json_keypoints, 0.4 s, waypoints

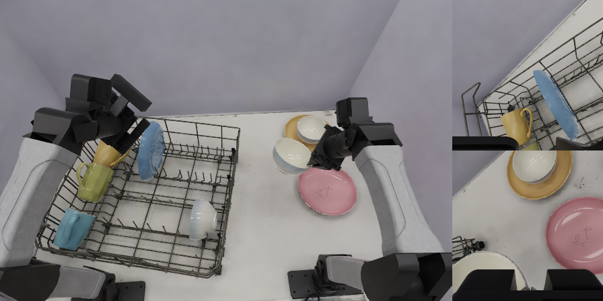R 272 -279 214, 48 7 -87, -49 -81 -33, 5. L 344 237 305, 70 -9 -71, -54 -72 -44, 74. Camera -105 -21 844, 57 -3 -82, -6 -100 0
{"right": {"points": [214.0, -287.4, 319.3, 277.8, -269.4, 218.4, 265.7, -289.5, 210.3]}, "left": {"points": [259.9, 248.1, 390.4, 318.7, 203.6, 284.6, 369.4, 270.9, 326.3]}}

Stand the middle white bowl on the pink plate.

{"right": {"points": [180.4, -375.7, 208.1, 255.9, -410.8, 121.0, 242.3, -425.0, 117.3]}, "left": {"points": [308.5, 309.7, 282.0, 371.7, 245.1, 190.1, 399.4, 334.9, 194.2]}}
